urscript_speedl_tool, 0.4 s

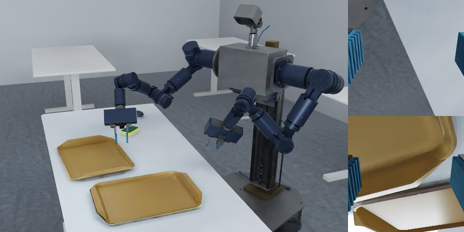R -257 752 1703, 8 83 -56, 100 -5 6, 47. L 184 748 1641, -33 81 49, -94 -33 -8, 48. Base. Head 0 52. Camera 870, 0 34 94, 100 0 0

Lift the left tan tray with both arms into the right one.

speedl(in_tool([0.000, 0.000, 0.000, 0.00, 0.00, 0.00]), a=5) # right
rq_move(126) # right
speedl(in_tool([0.000, 0.000, 0.000, 0.00, 0.00, 0.00]), a=5) # left
rq_move(124) # left
set_base([0.046, -0.002, 0.054])
set_head([0.00, 0.00])
